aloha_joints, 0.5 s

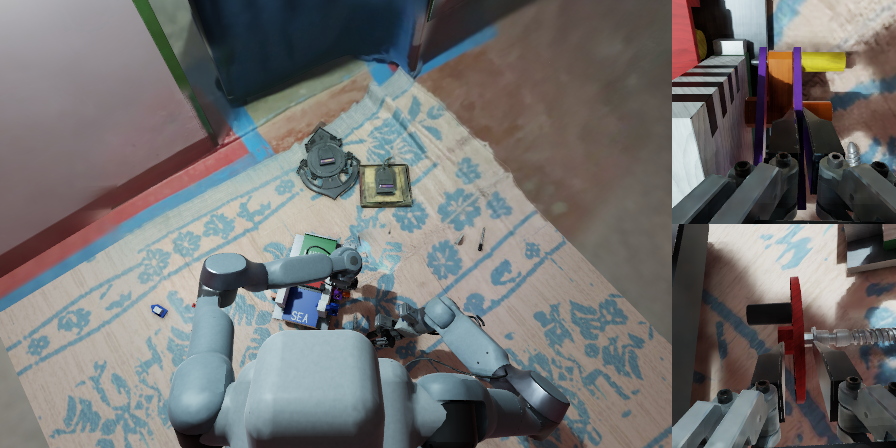R joints -64 43 -14 85 13 -5 -58, 176 -111 98, -21 73 -65, 93 -6 -37, 20. L joints 9 -81 73 -69 -135 28 -60, 358 -44 71, -3 1 -100, -23 -97 0, 5. Camera 48 -24 1555, 35 0 -94, 0 -100 0
[0.160, -1.413, 1.273, -1.211, -2.363, 0.482, -1.046, 0.05, -1.121, 0.744, -0.242, 1.477, 0.233, -0.086, -1.015, 0.20]

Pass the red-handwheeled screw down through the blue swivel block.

[0.160, -1.413, 1.273, -1.211, -2.363, 0.482, -1.046, 0.00, -1.119, 0.761, -0.250, 1.465, 0.225, -0.086, -1.008, 0.17]
